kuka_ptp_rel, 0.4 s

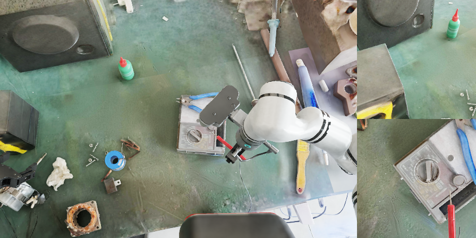R joints 63 101 -108 -97 -114 -116 205, 271 -90 92, -3 3 -100, 73 -69 -4, 7. L joints 10 -87 31 111 99 114 -146, 246 415 169, 54 -22 -81, -39 -92 -1, 64. Camera 120 59 912, 28 -1 -96, -3 -100 0

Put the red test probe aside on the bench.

R: PTP_REL {A1 -19.13, A2 -8.26, A3 -5.17, A4 -11.04, A5 -2.65, A6 7.87, A7 3.88}
R: GRIP(0.0)
